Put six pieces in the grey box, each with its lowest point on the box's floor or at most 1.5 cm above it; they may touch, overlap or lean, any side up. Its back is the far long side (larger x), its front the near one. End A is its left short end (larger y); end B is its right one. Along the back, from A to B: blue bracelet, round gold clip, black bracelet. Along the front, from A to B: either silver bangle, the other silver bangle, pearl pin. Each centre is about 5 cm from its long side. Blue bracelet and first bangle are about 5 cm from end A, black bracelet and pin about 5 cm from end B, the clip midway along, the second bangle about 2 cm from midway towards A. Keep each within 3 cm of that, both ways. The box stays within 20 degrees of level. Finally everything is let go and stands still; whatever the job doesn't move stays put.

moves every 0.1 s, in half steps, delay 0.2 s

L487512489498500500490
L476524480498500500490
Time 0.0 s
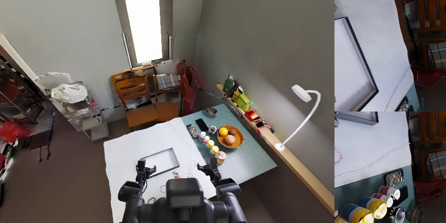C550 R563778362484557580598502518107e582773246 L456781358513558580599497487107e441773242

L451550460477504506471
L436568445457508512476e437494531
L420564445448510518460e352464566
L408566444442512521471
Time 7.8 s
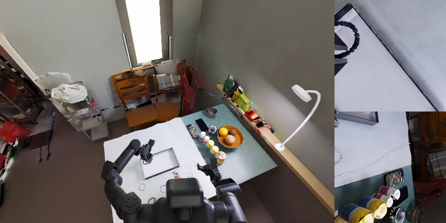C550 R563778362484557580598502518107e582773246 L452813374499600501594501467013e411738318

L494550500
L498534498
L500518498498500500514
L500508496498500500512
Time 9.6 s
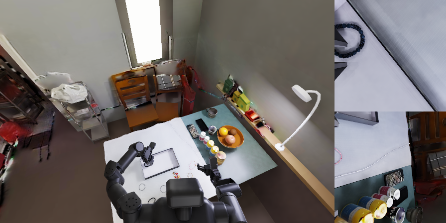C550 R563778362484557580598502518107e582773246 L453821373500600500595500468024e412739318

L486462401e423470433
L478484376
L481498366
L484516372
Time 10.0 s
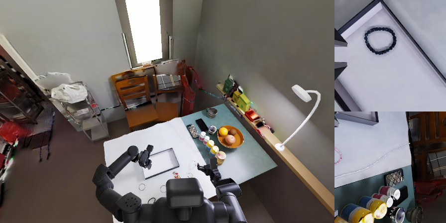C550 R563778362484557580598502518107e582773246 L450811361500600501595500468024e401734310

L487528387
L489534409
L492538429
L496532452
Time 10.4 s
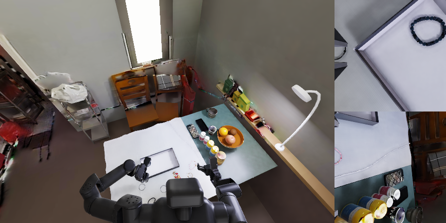C550 R563778362484557580598502518107e582773246 L447813337500600501595501468024e389730293

L497524466
L499512484
L501506492
L500502496
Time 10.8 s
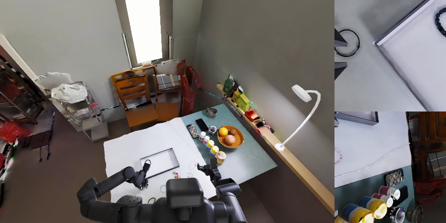C550 R563778362484557580598502518107e582773246 L445819327500600501595500468024e387729287

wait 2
L500514496
L498528496
L499534494
L500532496
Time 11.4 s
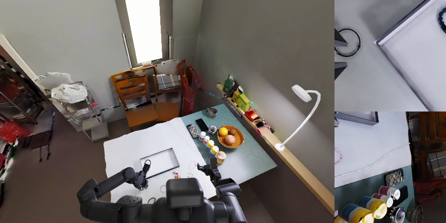C550 R563778362484557580598502518107e582773246 L445821326500600501595500467024e387729287

L500526496
L500518496
L500510498498500500476
L502504498498500500476
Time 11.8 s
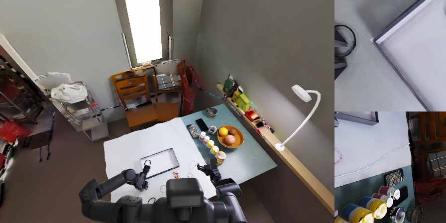C550 R563778362484557580598502518107e582773246 L445826326500600501595500467024e388731287

L502502498500500500486
L500498500500500500494
L500496498500500500494
L500498500500500500494
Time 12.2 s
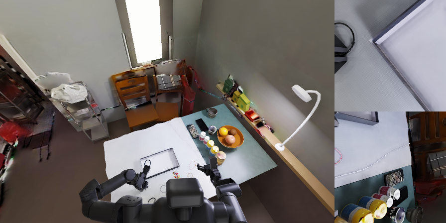C550 R563778362484557580598502518107e582773246 L445827326500600500595500468007e388732287

L502484502
L502468502
L505444516
L510430527
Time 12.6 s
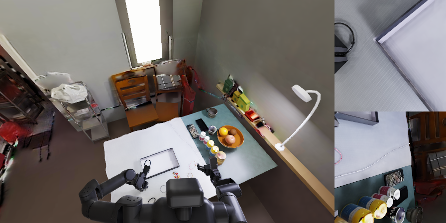C550 R563778362484557580598502518107e582773246 L445825325500600500595500468007e388731287

L513440539
L515458541
L510480527
L505492512
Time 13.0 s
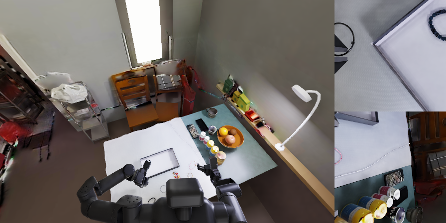C550 R563778362484557580598502518107e582773246 L447813329500600499595500468007e387728289

hold
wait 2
L508496519
L515492533500498500494
L527488562500480500494
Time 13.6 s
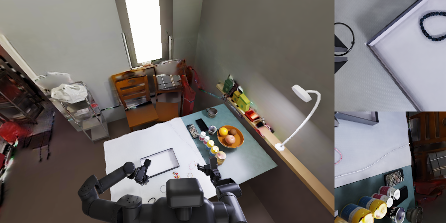C550 R563778362484557580598502518107e582773246 L448812332500600500595500468007e389729291

L535488583500464500494
L539498588502458500494
L537506583500460500494
L529530561500474498494
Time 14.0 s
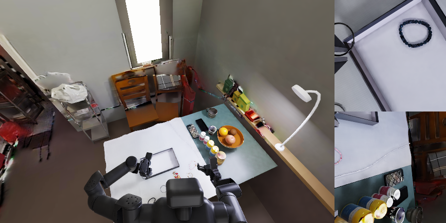C550 R563778362484557580598502518107e582773246 L454810345499600500599501485007e394733298

L518552544500486498494
L508564519498494500494
L505564506e521514514
L500550498e511506509
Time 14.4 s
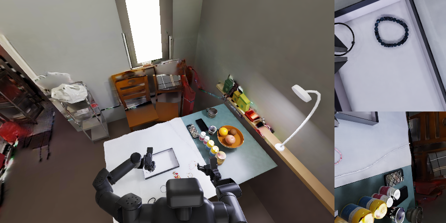C550 R563778362484557580598502518107e582773246 L459816357501600501600499501007e400739305

L498532500
L498516502500500502514
L500506500500500500512
L500502498500500500509
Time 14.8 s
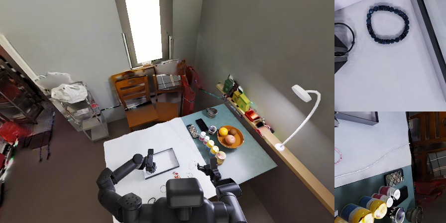C550 R563778362484557580598502518107e582773246 L459825358500600500600500502008e403741306

hold
hold
hold
hold
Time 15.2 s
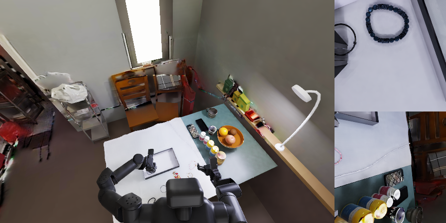C550 R563778362484557580598502518107e582773246 L459825358500600500600500502018e403741307

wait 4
L500480500
L500458500
L502438504
L501430506
L519442484502498498500
L535458461502496500500
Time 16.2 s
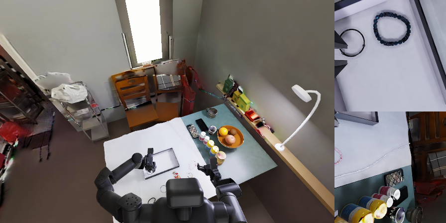C550 R563778362484557580598502518107e582773246 L459817356500600499600500502018e401739306

L559478423500494498511
L572488402500490498511e492508477
L582502386498488498513e502520480
L582510382498488500508
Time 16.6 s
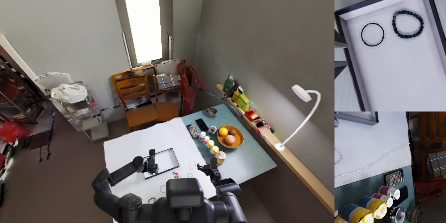C550 R563778362484557580598502518107e582773246 L467810347499600501600501507024e399739302

L578520388498490498505
L573528396498492496500
L557532416496494498500
L548532430e528530502
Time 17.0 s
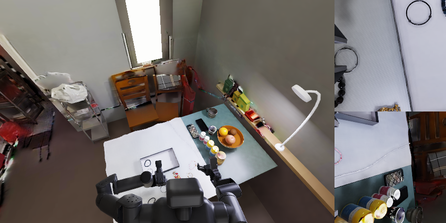C550 R563778362484557580598502518107e582773246 L482812326499600502599501517034e402746299

L530524456e519512512
L520514472
L511506489
L504502494
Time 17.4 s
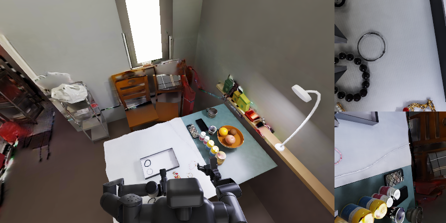C550 R563778362484557580598502518107e582773246 L490818314500600500598500519034e406752298

hold
hold
L500514500
L500528498
L500534496
